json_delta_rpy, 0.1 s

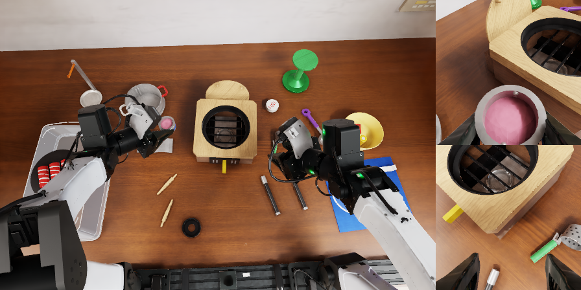R 298 -138 140, 51 50 -71, 62 -78 -10, 51. L 389 157 124, 52 -73 -44, -81 -59 1, 44. Camera 67 26 796, 36 -1 -93, -4 -100 0

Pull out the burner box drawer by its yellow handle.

{"right": {"position": {"x": -10.5, "y": 10.8, "z": 0.7}, "rotation": {"roll": -1.0, "pitch": 2.1, "yaw": -3.0}, "grip": 0.47}, "left": {"position": {"x": -0.6, "y": 0.6, "z": -1.2}, "rotation": {"roll": 0.2, "pitch": 0.3, "yaw": 0.3}, "grip": 0.00}}
